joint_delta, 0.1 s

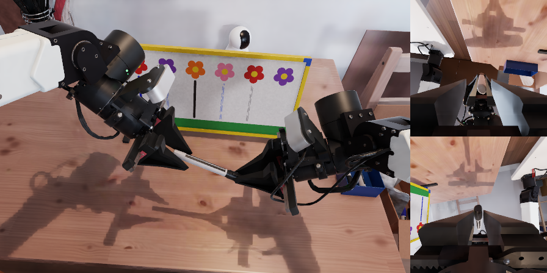R joints 16 89 56 -30 -57 -48, 269 -69 174, -1 89 -46, -98 8 17, 14. L joints -27 100 87 -63 47 60, 277 30 207, -18 -73 -66, 98 -9 -17, 33. Camera 2 -11 586, 65 1 -76, 5 -100 3

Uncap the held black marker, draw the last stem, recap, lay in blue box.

R499500499502499500486 L487505498524485478493
